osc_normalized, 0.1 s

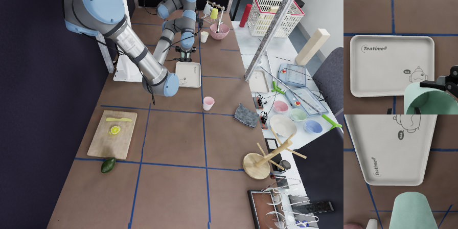R 438 -40 255, 1 69 -72, -100 2 0, 73. L 442 -2 286, 0 -11 -99, -1 -99 11, 32. Camera 380 -1115 1004, -1 56 -83, 100 5 2

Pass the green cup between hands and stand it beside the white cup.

[0.000, 0.000, 0.000, 0.000, 0.000, 0.000, 0.28, 0.000, 0.000, -0.006, 0.000, 0.000, 0.000, 0.27]
